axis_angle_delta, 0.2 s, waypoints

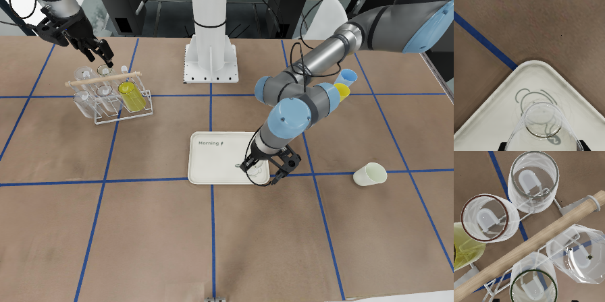R 209 -395 190, 0 0 -100, -41 -91 0, 74. L 567 138 84, -8 -8 -99, 67 -74 0, 72. Camera 807 4 704, -41 7 -91, 6 100 5

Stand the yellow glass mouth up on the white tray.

right position: 0.0 -0.1 0.0; rotation: -0.20 0.95 0.25 0.1; gripper: 7.4
left position: 0.1 0.6 -0.3; rotation: 0.74 0.55 0.39 0.1; gripper: 3.1
